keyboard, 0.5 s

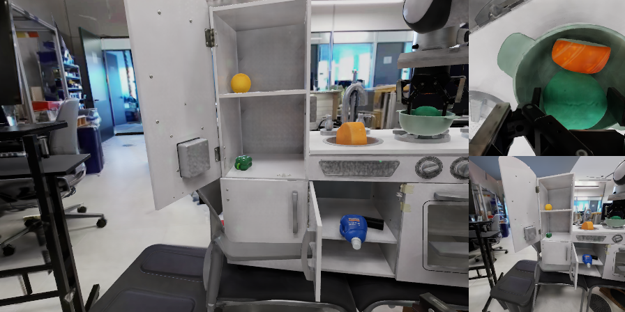R 508 105 700, 13 98 15, -77 0 64, 71. Camera 173, -2 25 97, 100 6 0

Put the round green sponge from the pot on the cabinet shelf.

-
